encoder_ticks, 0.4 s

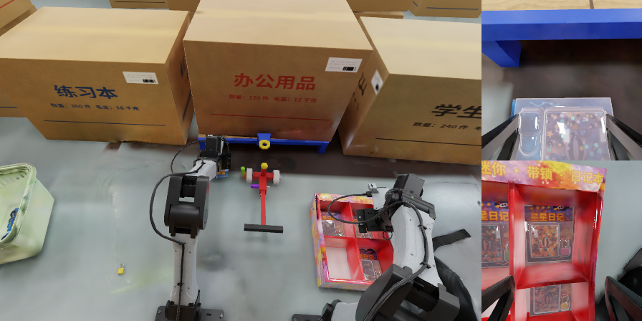R joints -29 84 67 -54 2 -31, 278 -361 145, 27 -19 -95, 0 -98 19, 88. L joints -2 131 92 -7 -3 -2, 589 183 45, 70 2 -71, 2 -100 -1, 80. Camera -57 55 863, 62 2 -79, 5 -100 1
1720,3004,2808,1432,2070,1697,88,2022,3535,3090,1974,2018,2021,80

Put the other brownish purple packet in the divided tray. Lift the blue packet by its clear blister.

1720,2996,2811,1435,2074,1697,87,2022,3535,3090,1974,2018,2021,40
